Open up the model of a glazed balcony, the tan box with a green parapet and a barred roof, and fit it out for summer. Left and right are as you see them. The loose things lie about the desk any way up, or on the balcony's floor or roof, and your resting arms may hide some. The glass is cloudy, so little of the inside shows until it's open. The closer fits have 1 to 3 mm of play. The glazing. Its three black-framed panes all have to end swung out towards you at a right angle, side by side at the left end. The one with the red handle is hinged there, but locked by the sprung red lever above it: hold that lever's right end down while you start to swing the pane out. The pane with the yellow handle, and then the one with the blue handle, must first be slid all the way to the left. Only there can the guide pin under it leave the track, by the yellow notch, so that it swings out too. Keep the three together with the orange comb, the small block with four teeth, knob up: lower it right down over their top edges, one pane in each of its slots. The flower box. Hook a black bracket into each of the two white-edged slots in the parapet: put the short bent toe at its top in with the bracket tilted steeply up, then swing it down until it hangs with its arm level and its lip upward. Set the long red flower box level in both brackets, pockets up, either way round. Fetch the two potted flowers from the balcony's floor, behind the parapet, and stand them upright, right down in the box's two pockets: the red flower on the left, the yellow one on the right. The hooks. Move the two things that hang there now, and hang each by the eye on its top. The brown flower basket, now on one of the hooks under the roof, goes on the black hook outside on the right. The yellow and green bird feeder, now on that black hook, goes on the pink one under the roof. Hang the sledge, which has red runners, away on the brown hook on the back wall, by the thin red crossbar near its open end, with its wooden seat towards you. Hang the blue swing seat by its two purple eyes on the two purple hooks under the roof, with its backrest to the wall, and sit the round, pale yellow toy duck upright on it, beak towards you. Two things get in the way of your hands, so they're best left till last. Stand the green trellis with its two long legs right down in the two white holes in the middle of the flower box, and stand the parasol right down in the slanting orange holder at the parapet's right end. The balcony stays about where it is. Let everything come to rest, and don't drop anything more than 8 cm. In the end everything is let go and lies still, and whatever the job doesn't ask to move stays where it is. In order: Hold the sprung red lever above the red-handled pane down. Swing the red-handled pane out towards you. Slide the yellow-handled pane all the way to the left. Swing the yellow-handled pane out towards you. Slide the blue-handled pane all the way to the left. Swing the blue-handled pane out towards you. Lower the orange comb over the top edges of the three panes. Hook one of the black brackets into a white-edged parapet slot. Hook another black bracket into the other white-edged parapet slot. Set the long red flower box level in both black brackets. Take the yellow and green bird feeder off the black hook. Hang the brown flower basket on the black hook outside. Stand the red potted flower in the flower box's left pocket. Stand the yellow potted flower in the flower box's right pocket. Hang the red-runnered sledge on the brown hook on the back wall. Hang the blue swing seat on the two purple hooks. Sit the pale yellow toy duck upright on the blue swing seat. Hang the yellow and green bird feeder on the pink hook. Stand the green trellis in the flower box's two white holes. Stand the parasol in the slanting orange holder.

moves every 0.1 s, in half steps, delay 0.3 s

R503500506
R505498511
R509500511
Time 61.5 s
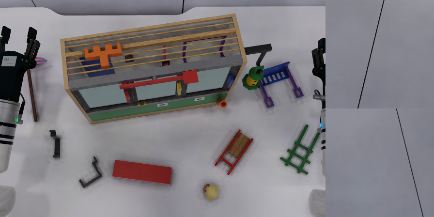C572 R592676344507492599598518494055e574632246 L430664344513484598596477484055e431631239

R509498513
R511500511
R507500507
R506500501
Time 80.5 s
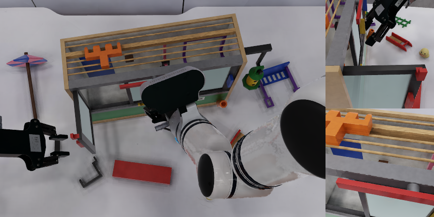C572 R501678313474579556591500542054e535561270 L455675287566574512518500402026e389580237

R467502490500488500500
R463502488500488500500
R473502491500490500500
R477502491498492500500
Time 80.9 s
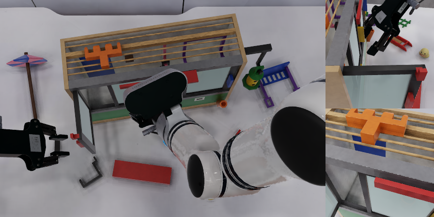C572 R494678311468579553586500551054e534562269 L455675287566574512518500402026e389580237

R481502494498494500500
R481502494500494500500
R489502495
R489502495
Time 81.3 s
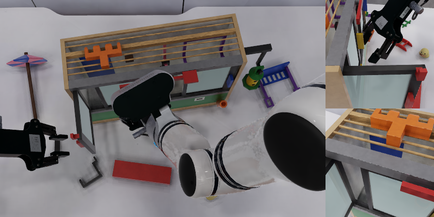C572 R489678310465579551583501555054e532562269 L455675287566574512518500402026e389580237

R489502495
R485502494
R487502494
R490502497
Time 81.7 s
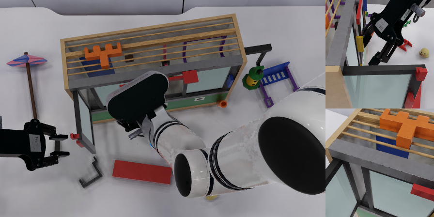C572 R487679309465579551582501557054e531562268 L455675287566574512518500402026e389580237

R494502497
R496502498
R496502496
R496502496
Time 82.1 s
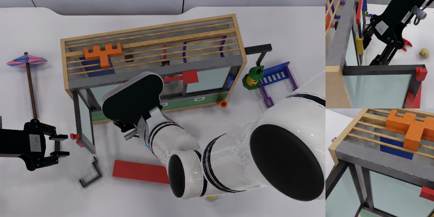C572 R485679309465579551582501557054e530562267 L455675287566574512518500402026e389580237

R496502498
R496502498
R496500498
R498500498
hold
R502502496502492500500
R509504495502486502500
R517506492503480506500
R523506493505476507500
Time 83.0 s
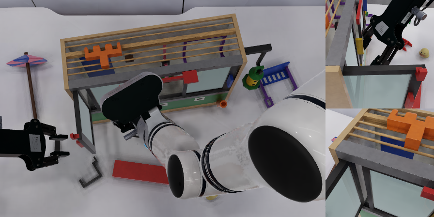C572 R485679309464578551582500558055e531563268 L455675287566574512518500402026e389580237

R531510493507474507500
R536508500507474509500
R535510510505474509500
R530510521505474509500
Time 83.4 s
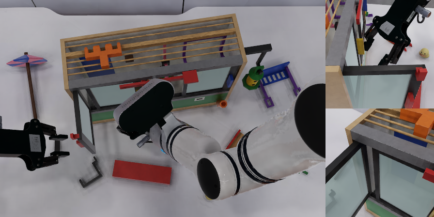C572 R487680306453575546570500571055e542567274 L455675287566574512518500402026e389580237

R525510527507476509500
R530514523505478507500
R528514519504482504500
R530514517504488502500
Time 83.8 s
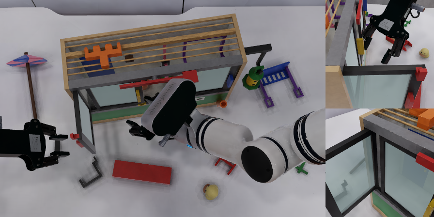C572 R490681307438569537553501585055e562575279 L455675287566574512518500402026e389580237

R525512511
R520510504
R495502508
R481500512
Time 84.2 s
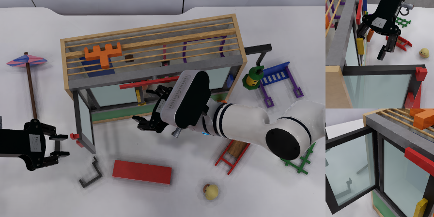C572 R492682310431565531542501591055e578583277 L455675287566574512518500402026e389580237

R471500511
R469502507
R476502499
R485502490
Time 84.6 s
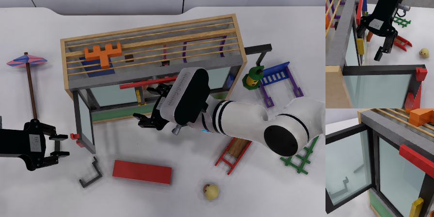C572 R491683311432566532542500591055e577585277 L455675287566574512518500402026e389580237

R494500483
R498498478
R500498466
R501498460
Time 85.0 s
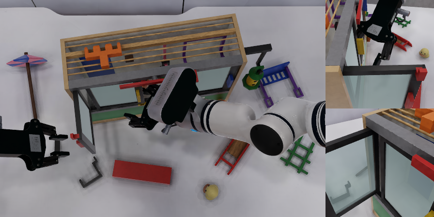C572 R487683311432566531542500591055e572584278 L455675287566574512518500402026e389580237

R495498451496500498500
R490498447495500491500
R482498446495500489500
R476496447495500489500
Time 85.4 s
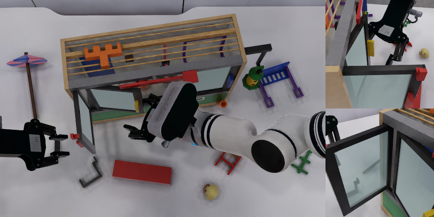C572 R487683304432566531542500591055e569581279 L455675287566574512518500402026e389580237

R469498450493500489500
R465498452493498487500
R464498460495498487500
R467500468495498489500
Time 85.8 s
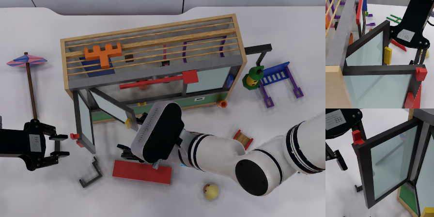C572 R483683294437572529542501591055e556575278 L455675287566574512518500402026e389580237

R474500477497500492500
R479500486
R481502490
R483502492
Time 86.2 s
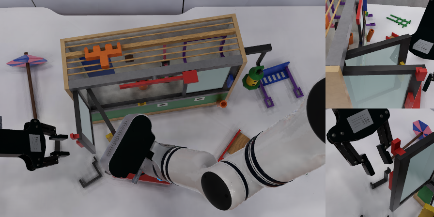C572 R477682287443578526542501591055e543569275 L455675287566574512518500402026e389580237

R491500495
R490500497
R490500499
R490500497
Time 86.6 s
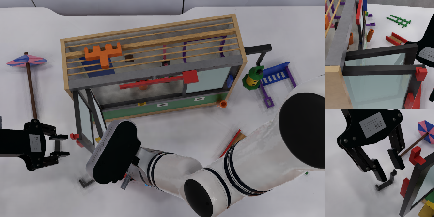C572 R473683284444579525542500591055e537568272 L455675287566574512518500402026e389580237

R490502497
R490502499
R494500499
hold
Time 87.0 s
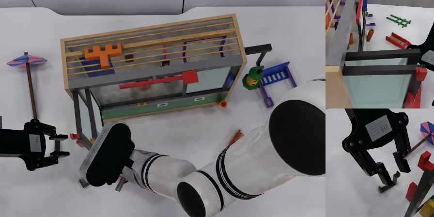C572 R471682283444579525542500591055e535567271 L455675287566574512518500402026e389580237

hold
hold
R518496498
R537492494
